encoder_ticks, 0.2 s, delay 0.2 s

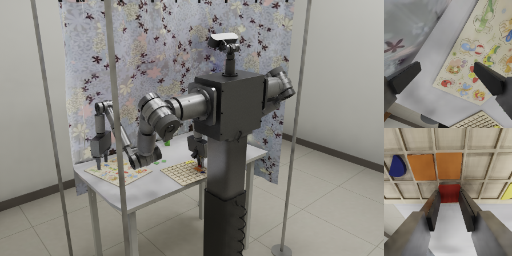R joints 142 -100 -147 -88 43 126 -15, 252 -57 22, -2 -11 -99, 100 -5 -1, 23. L joints -119 -101 92 -105 14 133 -38, 467 428 100, 3 2 -100, 65 -76 0, 80. Camera -1029 1088 868, 72 -61 -34, -64 -76 0
3661,912,375,1048,2533,3481,1880,23,692,896,3096,849,2208,3563,1616,80

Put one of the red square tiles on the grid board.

3668,908,380,1051,2537,3486,1880,35,692,896,3096,849,2208,3563,1616,80
